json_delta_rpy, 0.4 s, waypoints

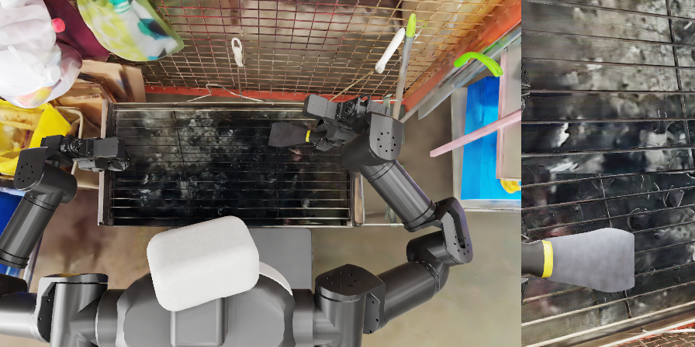R 411 -245 129, 1 33 -94, 98 -21 -6, 31. L 354 285 56, 0 -38 -92, -100 0 0, 3. Camera 147 -92 1361, 13 0 -99, 0 -100 0

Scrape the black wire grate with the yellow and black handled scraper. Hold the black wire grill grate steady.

{"right": {"position": {"x": 0.8, "y": 66.8, "z": -4.5}, "rotation": {"roll": -1.1, "pitch": 0.1, "yaw": 1.3}, "grip": 0.00}, "left": {"rotation": {"roll": -0.1, "pitch": 0.0, "yaw": -0.1}, "grip": 0.00}}
